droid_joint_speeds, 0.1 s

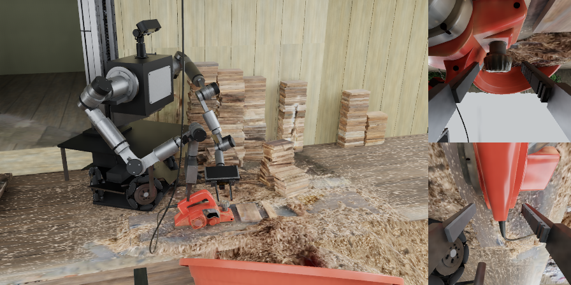R joints 133 -87 -122 -83 28 125 9, 302 -197 140, -11 -5 -99, 45 -89 0, 60. L joints -147 -125 -43 -44 25 53 -31, 438 -89 94, 39 -80 -46, 90 44 1, 54. Camera 942 -1615 951, -32 88 -34, 94 34 0

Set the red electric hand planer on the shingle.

[0.00, 0.00, 0.00, 0.00, 0.00, 0.00, 0.00, 0.35, 0.02, 0.00, 0.03, 0.01, -0.01, 0.00, 0.01, 0.43]
